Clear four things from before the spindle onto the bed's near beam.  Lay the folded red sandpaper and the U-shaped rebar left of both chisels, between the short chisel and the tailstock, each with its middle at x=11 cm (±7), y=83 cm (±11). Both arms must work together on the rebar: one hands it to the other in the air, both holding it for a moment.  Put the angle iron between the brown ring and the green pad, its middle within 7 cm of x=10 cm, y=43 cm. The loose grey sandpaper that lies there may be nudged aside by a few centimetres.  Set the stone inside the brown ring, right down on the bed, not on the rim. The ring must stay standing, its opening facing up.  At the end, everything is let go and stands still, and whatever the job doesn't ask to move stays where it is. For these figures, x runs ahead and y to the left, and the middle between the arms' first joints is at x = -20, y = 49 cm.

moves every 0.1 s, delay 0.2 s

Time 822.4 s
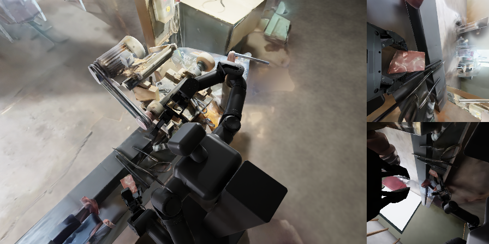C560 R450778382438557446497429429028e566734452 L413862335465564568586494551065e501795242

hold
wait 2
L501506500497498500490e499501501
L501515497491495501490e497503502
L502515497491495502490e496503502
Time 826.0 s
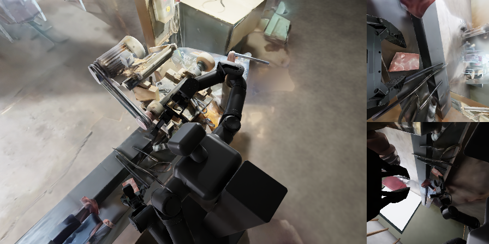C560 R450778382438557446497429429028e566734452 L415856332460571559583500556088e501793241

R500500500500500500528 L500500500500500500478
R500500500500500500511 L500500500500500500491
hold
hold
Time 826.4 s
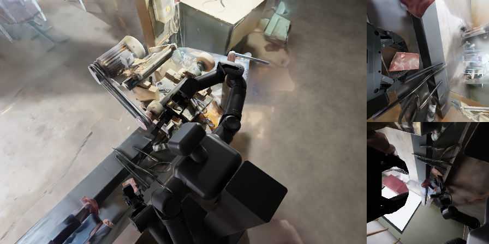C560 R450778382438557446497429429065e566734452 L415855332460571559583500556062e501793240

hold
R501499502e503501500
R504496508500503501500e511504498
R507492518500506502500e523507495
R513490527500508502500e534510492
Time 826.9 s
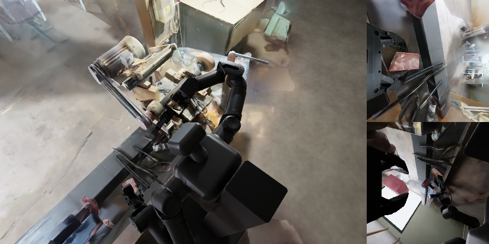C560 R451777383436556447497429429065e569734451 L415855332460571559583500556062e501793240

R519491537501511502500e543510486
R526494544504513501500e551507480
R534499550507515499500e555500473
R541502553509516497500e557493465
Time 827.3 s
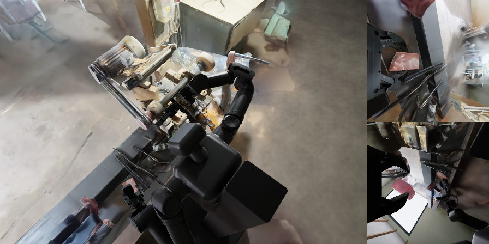C560 R458772397428555458489431428065e584736445 L415855332460571559583500556062e501793240

R548504554513516495500e555484458
R555511552516516490500e550471452
R563519547518516485500e542461449
R565517541520514482500e532454447
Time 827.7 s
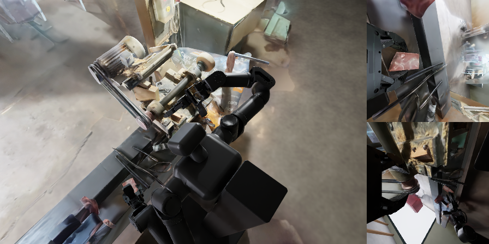C560 R476773419426565487468447422065e605730430 L415855332460571559583500556062e501793240

R565515535521511479500e519449449
R563512528520508477500e508447452
R558510522518506477500e499450457
R550507517516504479500e492455463
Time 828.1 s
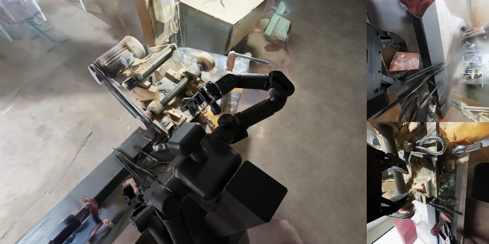C560 R501778434446582519445483418065e614713411 L415855332460571559583500556062e501793240

R542504512513503481500e489462470
R532502508510502485500e489472479
R519502504505500491500e492483488
R508502501502500496500e496492495
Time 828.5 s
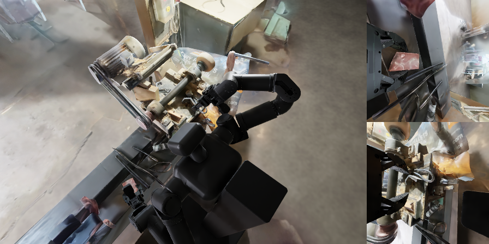C560 R518780440469587538441514421065e612698399 L415855332460571559583500556062e501793240

R502501500
hold
hold
hold
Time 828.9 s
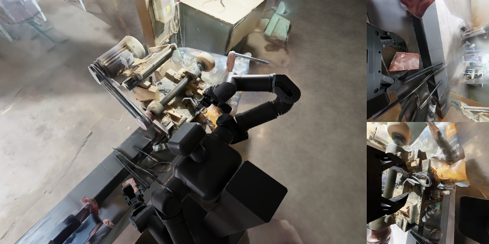C560 R520780440472587540441517421065e611695397 L415855332460571559583500556062e501793240

hold
R501503500498501499500e497498504
R502508501492506498500e491494512
R503515503486512497500e483490522
R506523505482516496500e477490531
R510530505479520494500e474492536
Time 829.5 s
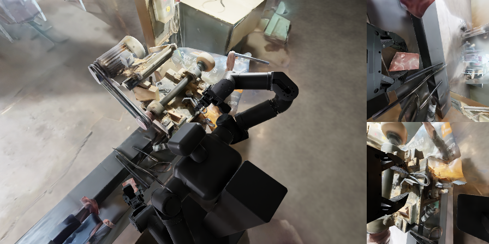C560 R521783440477592533435511425065e607693401 L415855332460571559583500556062e501793240

R513533505479521492500e472495538
R515534504481520491500e473499535
R515529502485516491500e478502529
R511520501491510494500e486503519
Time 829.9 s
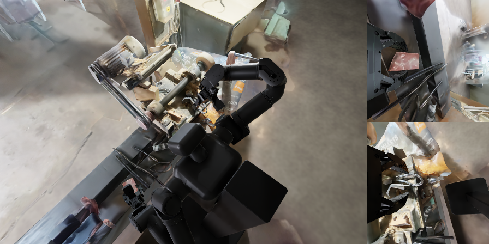C560 R525794442493599510416499446065e598691413 L415855332460571559583500556062e501793240

R505509501496504498500e494502508
R502503500
R500500500
hold
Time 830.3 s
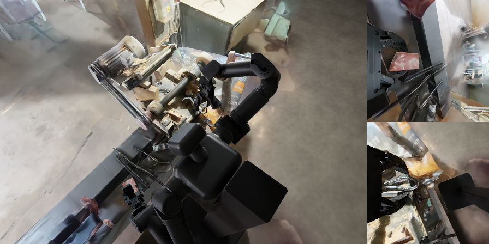C560 R528799442499600503412500453065e594691419 L415855332460571559583500556062e501793240

hold
R499500500500500500460
R499500500500500500460
R500500501500500500460
R500500501500500500460
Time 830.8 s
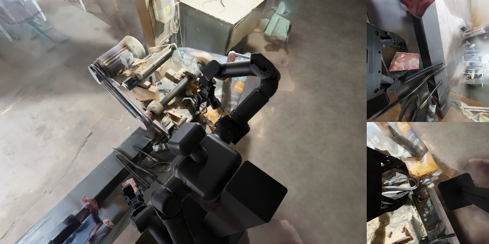C560 R528799442499600502412500453050e594691419 L415855332460571559583500556062e501793240

R500500501500500500460
R500500500500500500460
hold
R500497500500501501490e503500498
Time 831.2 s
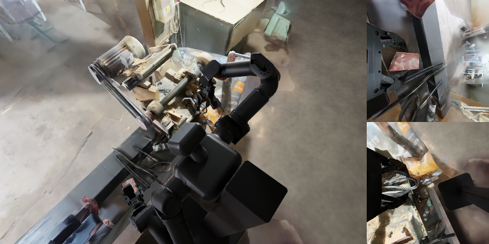C560 R528799442499600502412500453050e595691418 L415855332460571559583500556062e501793240

R500490500499502504490e511502491
R501481499497504509490e522506483
R499473500496505515490e531511476
R498467498495506518490e536518472
R497464495495506520490e537524471
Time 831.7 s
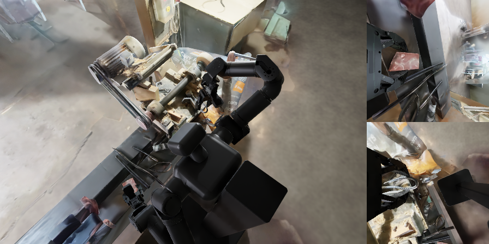C560 R528793441487599497411487457050e601695413 L415855332460571559583500556062e501793240

R495464493495504522490e534527472
R495467492495502521490e529528477
R496473494496502517490e522525483
R497482496498501511490e514517489
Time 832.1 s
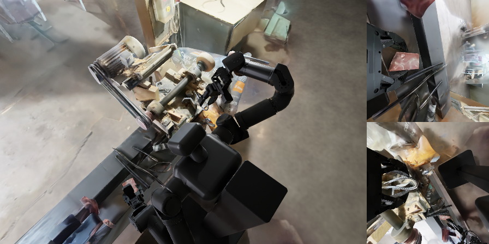C560 R527780437460591489416459464050e613703404 L415855332460571559583500556062e501793240

R498491499500500505490e506508494
R499496500
hold
hold
